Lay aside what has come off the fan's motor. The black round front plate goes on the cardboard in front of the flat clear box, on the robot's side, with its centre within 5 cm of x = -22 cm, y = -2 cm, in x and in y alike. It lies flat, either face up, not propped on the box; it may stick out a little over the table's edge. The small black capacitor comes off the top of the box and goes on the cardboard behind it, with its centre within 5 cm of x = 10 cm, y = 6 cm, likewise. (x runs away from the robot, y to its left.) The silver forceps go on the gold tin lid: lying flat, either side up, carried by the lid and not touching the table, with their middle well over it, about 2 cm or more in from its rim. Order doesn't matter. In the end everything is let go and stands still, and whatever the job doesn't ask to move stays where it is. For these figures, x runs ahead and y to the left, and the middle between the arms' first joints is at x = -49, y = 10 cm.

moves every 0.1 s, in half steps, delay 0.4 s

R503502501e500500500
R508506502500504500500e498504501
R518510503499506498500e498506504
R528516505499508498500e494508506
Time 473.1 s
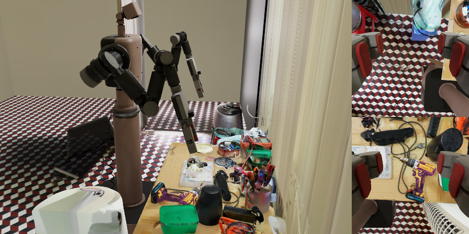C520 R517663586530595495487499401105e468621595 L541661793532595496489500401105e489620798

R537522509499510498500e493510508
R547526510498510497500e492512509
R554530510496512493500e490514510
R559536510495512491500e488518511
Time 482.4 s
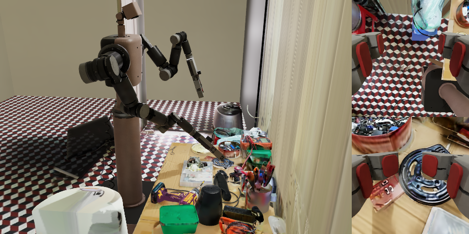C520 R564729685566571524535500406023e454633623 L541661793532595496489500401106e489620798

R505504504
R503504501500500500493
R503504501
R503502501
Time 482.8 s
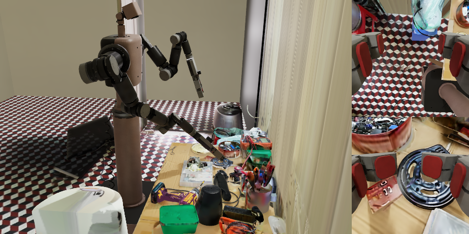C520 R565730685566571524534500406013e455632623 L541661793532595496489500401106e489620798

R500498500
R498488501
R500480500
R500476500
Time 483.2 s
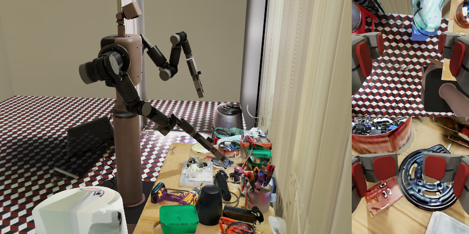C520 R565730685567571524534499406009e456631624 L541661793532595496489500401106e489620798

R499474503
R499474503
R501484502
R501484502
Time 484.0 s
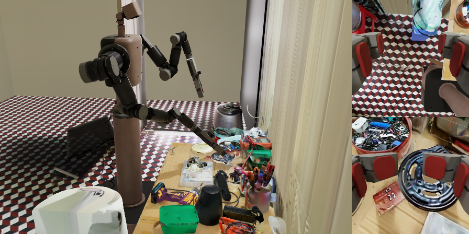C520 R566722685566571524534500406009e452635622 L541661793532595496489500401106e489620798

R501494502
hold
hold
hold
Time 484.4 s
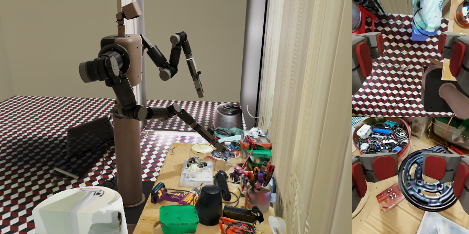C520 R566716685566571524534500406009e451636621 L541661793532595496489500401106e489620798

R491504501497498499499e495504499
R461510509495494496499e468522493
R424516521492488491499e436542486
R386514531490484490499e408550481
R362500540492482491499e390548481
R355484544498484489499e381540478
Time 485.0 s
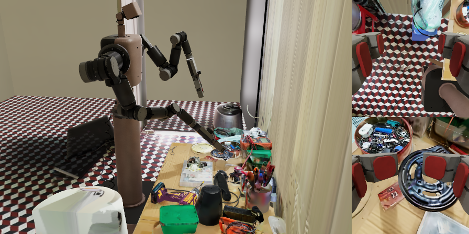C520 R563717686566571524536499407009e449637621 L541661793532595496489500401106e489620798

R366474536502490492499e390526481
R391470524504494495499e410514485
R431482512e442506492
R472492504e477502497
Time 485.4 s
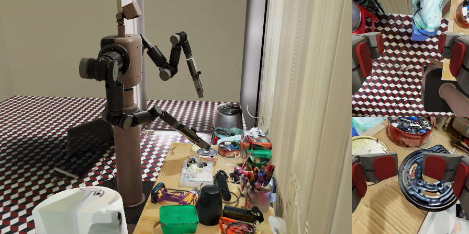C520 R539717693569566528546490412009e431646617 L541661793532595496489500401106e489620798

R494498501
hold
hold
hold
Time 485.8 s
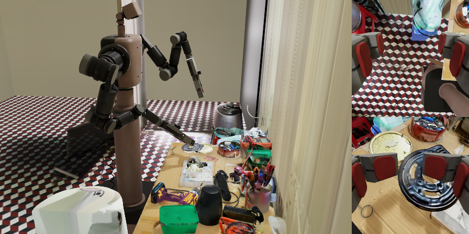C520 R520712697570564532549490413009e414649614 L541661793532595496489500401106e489620798

R487506494e485500495
R449524472505504504499e446500478
R407540447509508511499e405496463
R378548432508510514499e381482453
R372538431504508511499e380470452
R386524439503504510499e395464454
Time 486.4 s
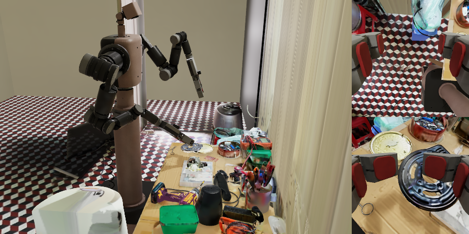C520 R517712696570563532549490413009e410649613 L541661793532595496489500401106e489620798

R426512460501502506499e435472471
R469504483e475488489
R492500498
hold
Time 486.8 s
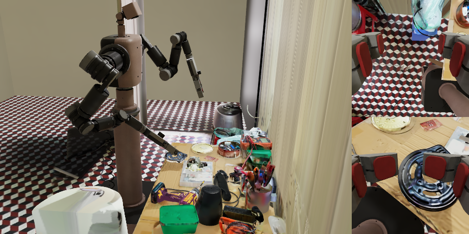C520 R493720682567567532544499410009e388646604 L541661793532595496489500401106e489620798

hold
hold
R501512502
R501524502
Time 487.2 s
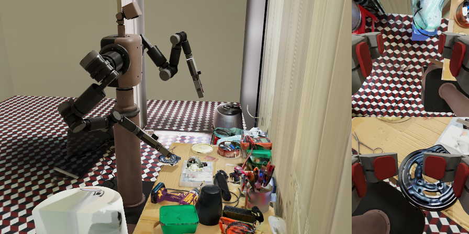C520 R487721679566568531543500410009e381642601 L541661793532595496489500401106e489620798

R502522499e484492521
R500522500e479490528
R497526499
R499522498
R502516499
R500512500e494496513
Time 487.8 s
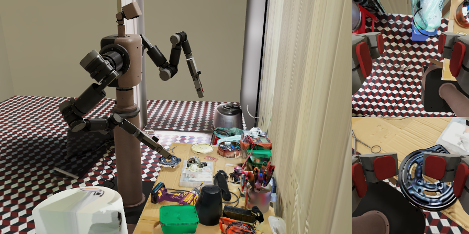C520 R487724679566568532543500410009e380642603 L541661793532595496489500401106e489620798

R500508500e490494515
R496502498501502502520
R494496497500502500520
R491492496500500500536
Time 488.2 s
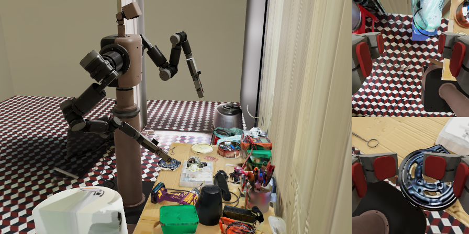C520 R487728679566568531543500410009e380642604 L541661793532595496489500401106e489620798

R488492495500500500515
R493492495500500500517
R492494498500500500517
R495494499500500500506e486490508
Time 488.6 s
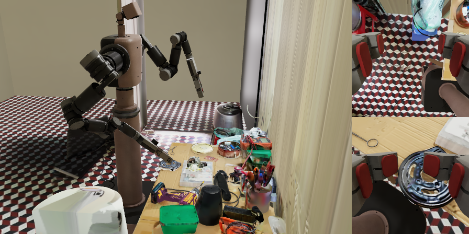C520 R487728679566568531543500410029e378641606 L541661793532595496489500401106e489620798

R497494499500500500507e487492510
R499484498
R500474500
R501480502
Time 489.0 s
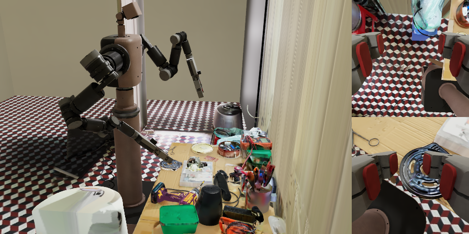C520 R485727678566568531543500410052e376639605 L541661793532595496489500401106e489620798

R498482501501500502505
R498476501501500502508
R501478502e485488513
R500480500500500500508e485488513
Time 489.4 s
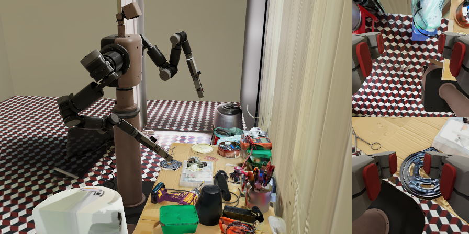C520 R485723677567568531542500409053e374638607 L541661793532595496489500401106e489620798

R500476500500500500510
R499480503
R498490501500500500505
hold
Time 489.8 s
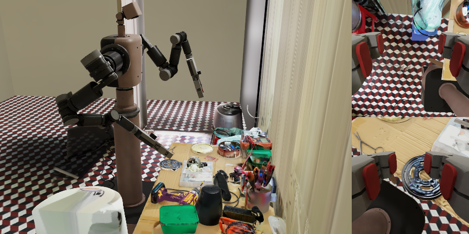C520 R485719678566568531543500410061e372637608 L541661793532595496489500401106e489620798

hold
R500502500500500500505
hold
hold
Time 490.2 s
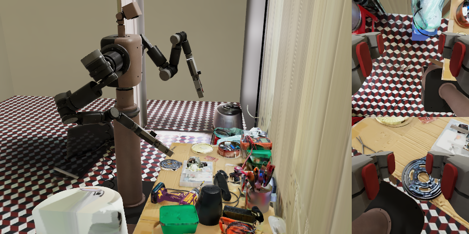C520 R485715678566568531543500410062e370636609 L541661793532595496489500401106e489620798

R500500500500500500506
hold
hold
R500500500500500500505
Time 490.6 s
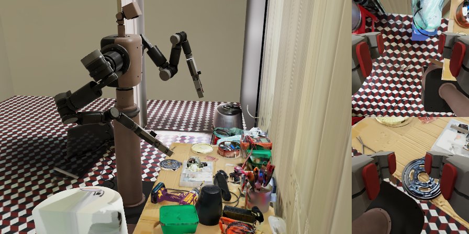C520 R485715678566568531543500410062e370636609 L541661793532595496489500401106e489620798

hold
hold
hold
hold
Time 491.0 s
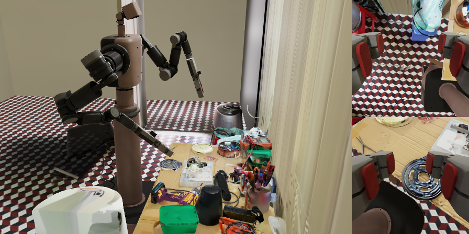C520 R485715678566568531543500410065e370636609 L541661793532595496489500401106e489620798

hold
hold
R500500500500500500505
hold
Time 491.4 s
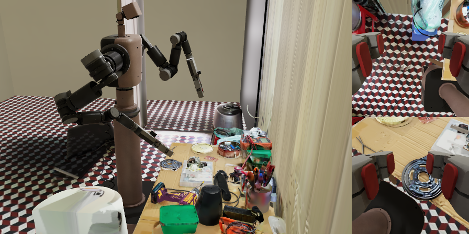C520 R485715678566568531543500410064e370636609 L541661793532595496489500401106e489620798

hold
R500500500500500500506
hold
hold
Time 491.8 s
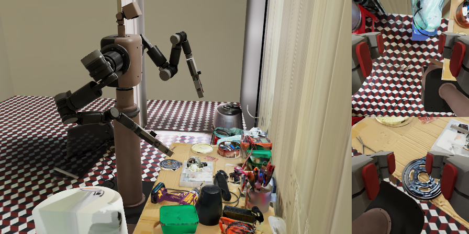C520 R485715678566568531543500410062e370636609 L541661793532595496489500401106e489620798

R500500500500500500506
hold
hold
hold
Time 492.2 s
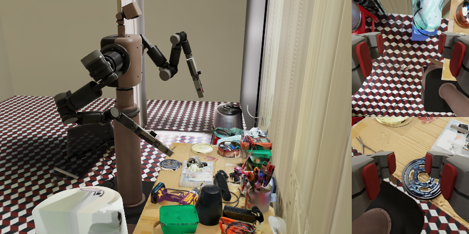C520 R485715678566568531543500410063e370636609 L541661793532595496489500401106e489620798

hold
hold
hold
hold
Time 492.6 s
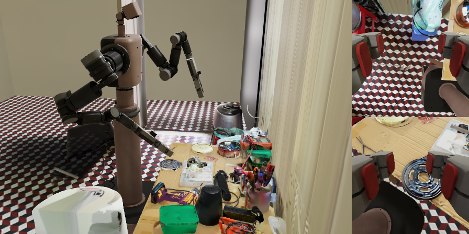C520 R485715678566568531543500410066e370636609 L541661793532595496489500401106e489620798

hold
hold
hold
hold
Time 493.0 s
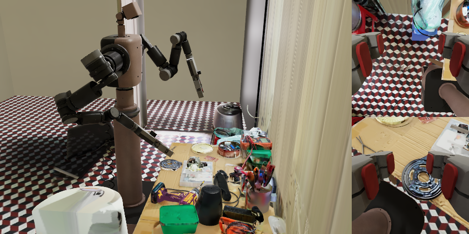C520 R485715678566568531543500410064e370636609 L541661793532595496489500401106e489620798

hold
hold
hold
hold
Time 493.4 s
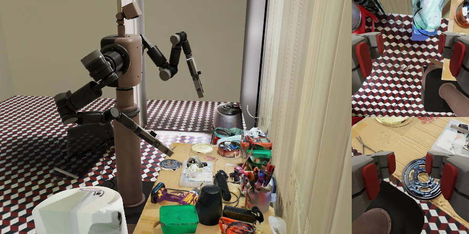C520 R485715678566568531543500410062e370636609 L541661793532595496489500401106e489620798

hold
hold
hold
R500500500500500500505
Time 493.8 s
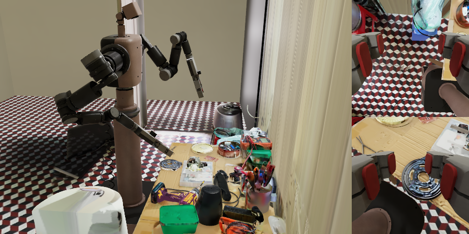C520 R485715678566568531543500410064e370636609 L541661793532595496489500401106e489620798

hold
hold
hold
hold
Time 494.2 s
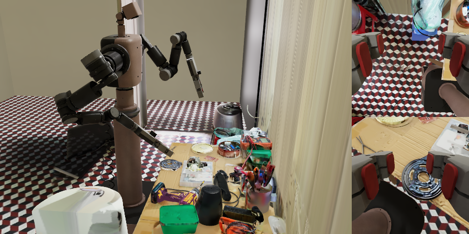C520 R485715678566568531543500410065e370636609 L541661793532595496489500401106e489620798

hold
R500500500500500500505
hold
hold
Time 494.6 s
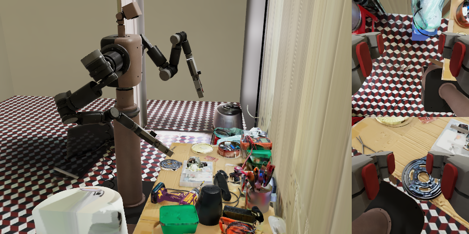C520 R485715678566568531543500410062e370636609 L541661793532595496489500401106e489620798

hold
hold
hold
hold
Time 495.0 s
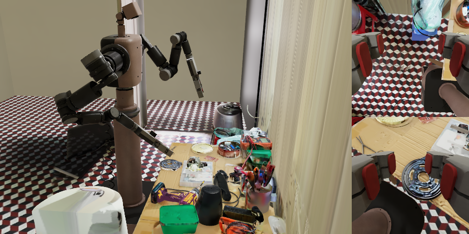C520 R485715678566568531543500410063e370636609 L541661793532595496489500401106e489620798

hold
hold
hold
hold
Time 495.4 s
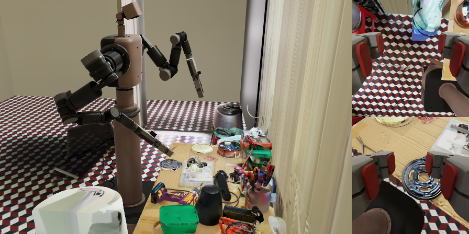C520 R485715678566568531543500410064e370636609 L541661793532595496489500401106e489620798

hold
hold
hold
hold
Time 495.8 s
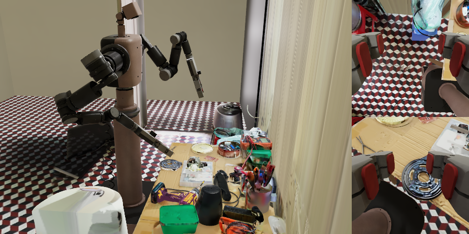C520 R485715678566568531543500410064e370636609 L541661793532595496489500401106e489620798

hold
R500500500500500500505
hold
hold
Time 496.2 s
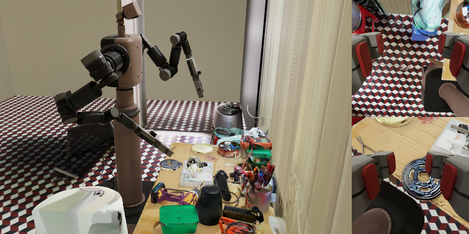C520 R485715678566568531543500410062e370636609 L541661793532595496489500401106e489620798

hold
hold
hold
R500500500500500500505
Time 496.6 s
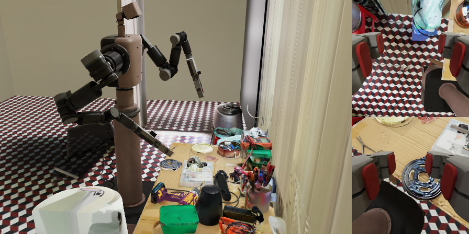C520 R485715678566568531543500410064e370636609 L541661793532595496489500401106e489620798

hold
hold
R500500500500500500506
hold
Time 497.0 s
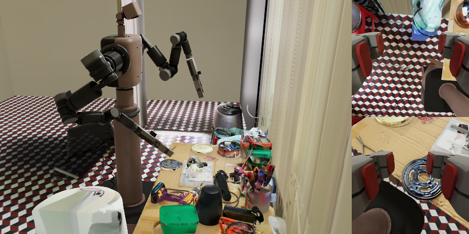C520 R485715678566568531543500410064e370636609 L541661793532595496489500401106e489620798

hold
R500500500500500500506
hold
hold
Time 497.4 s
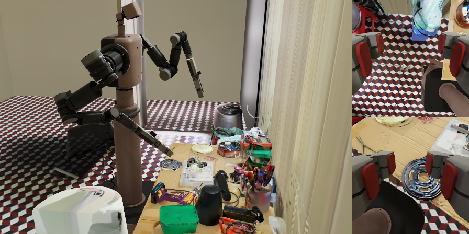C520 R485715678566568531543500410061e370636609 L541661793532595496489500401106e489620798

R500500500500500500505
hold
hold
R500500500500500500505
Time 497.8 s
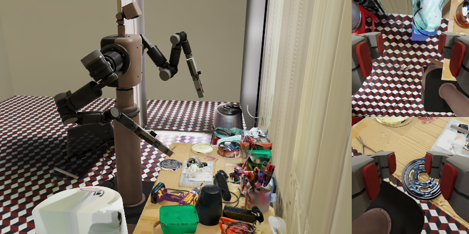C520 R485715678566568531543500410063e370636609 L541661793532595496489500401106e489620798

hold
hold
hold
hold
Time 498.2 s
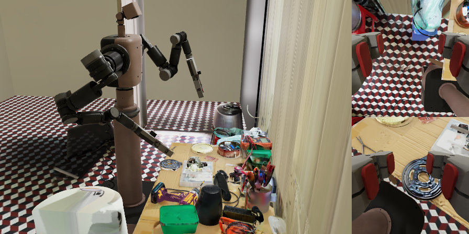C520 R485715678566568531543500410065e370636609 L541661793532595496489500401106e489620798

hold
hold
hold
hold
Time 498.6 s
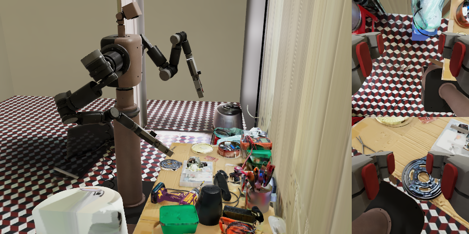C520 R485715678566568531543500410063e370636609 L541661793532595496489500401106e489620798

hold
R500500500500500500505
hold
hold
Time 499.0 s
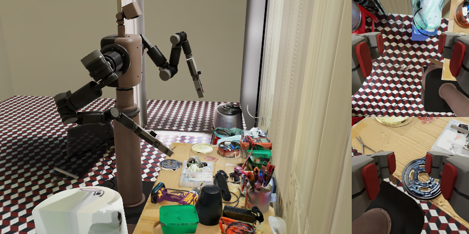C520 R485715678566568531543500410061e370636609 L541661793532595496489500401106e489620798

R500500500500500500505
hold
hold
R500500500500500500506
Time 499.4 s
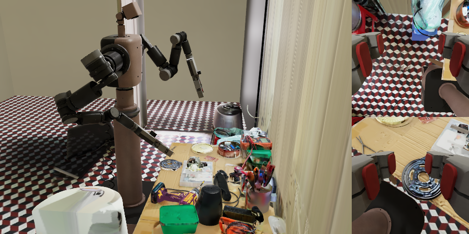C520 R485715678566568531543500410064e370636609 L541661793532595496489500401106e489620798

hold
hold
R500500500500500500505
hold
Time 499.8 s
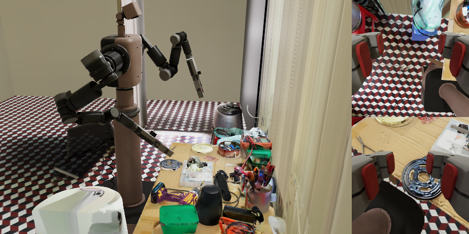C520 R485715678566568531543500410064e370636609 L541661793532595496489500401106e489620798

hold
R500500500500500500506
hold
hold
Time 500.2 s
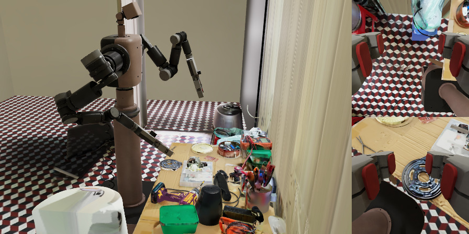C520 R485715678566568531543500410061e370636609 L541661793532595496489500401106e489620798

R500500500500500500506
hold
hold
R500500500500500500506
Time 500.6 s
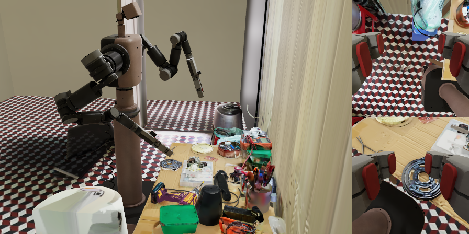C520 R485715678566568531543500410063e370636609 L541661793532595496489500401106e489620798

hold
hold
R500500500500500500505
hold
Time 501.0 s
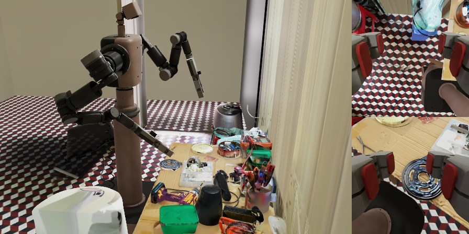C520 R485715678566568531543500410065e370636609 L541661793532595496489500401106e489620798

hold
hold
hold
hold
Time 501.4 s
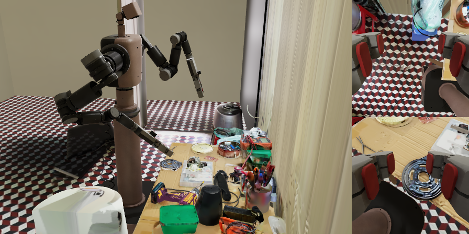C520 R485715678566568531543500410063e370636609 L541661793532595496489500401106e489620798

hold
R507500500e504504500
R524500502503500498500e520516495
R550500506506500499500e543530491
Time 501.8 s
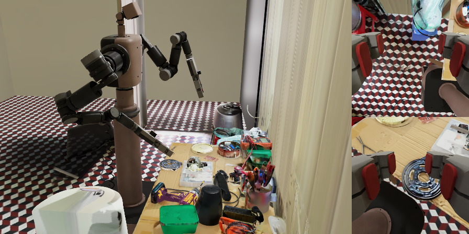C520 R485715678566568531543500410062e371636609 L541661793532595496489500401106e489620798

R572500509506500499505e567542489
R590494513505498497500e587546487
R601490515505496497500e603544482
R608482516505496497500e614536481
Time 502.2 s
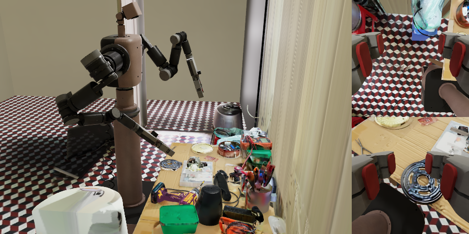C520 R488716678566568532543501410064e374638608 L541661793532595496489500401106e489620798

R610476515503494498500e621526478
R607470514502492496500e624514479
R600466514501490497505e620502479
R590466508497490499500e616492481
